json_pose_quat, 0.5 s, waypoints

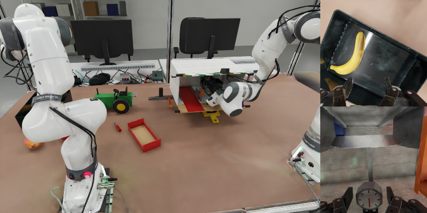R 543 -162 239, 97 16 18, -16 99 -1, 62. L 592 874 189, 1 1 -100, -86 -52 -1, 59. Camera -546 287 723, 84 -11 -53, -13 -99 1
{"right": {"position": [0.543, -0.162, 0.239], "rotation": [0.765, -0.054, 0.639, 0.057], "gripper": 0.062}, "left": {"position": [0.592, 0.874, 0.189], "rotation": [0.006, -0.871, 0.492, 0.000], "gripper": 0.059}}

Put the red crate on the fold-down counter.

{"right": {"position": [0.412, -0.175, 0.239], "rotation": [0.758, -0.058, 0.647, 0.056]}, "left": {"gripper": 0.060}}
